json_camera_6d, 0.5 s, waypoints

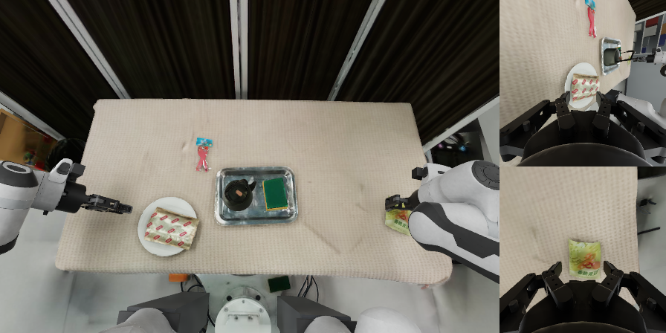R 473 138 839, -1 37 93, 98 21 -8, 85. L -360 121 769, 71 33 62, 69 -15 -71, 55. Camera 876, 0 -37 -93
{"right": {"position": [0.473, 0.138, 0.839], "rotation": [0.222, -0.904, 0.366, 0.975, 0.208, -0.078], "gripper": 0.085}, "left": {"position": [-0.360, 0.121, 0.769], "rotation": [0.142, -0.931, 0.337, 0.691, -0.151, -0.707], "gripper": 0.055}}

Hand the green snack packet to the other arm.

{"right": {"position": [0.477, 0.139, 0.847], "rotation": [0.218, -0.908, 0.359, 0.976, 0.204, -0.076], "gripper": 0.085}, "left": {"position": [-0.362, 0.129, 0.762], "rotation": [0.151, -0.917, 0.369, 0.700, -0.165, -0.695], "gripper": 0.055}}
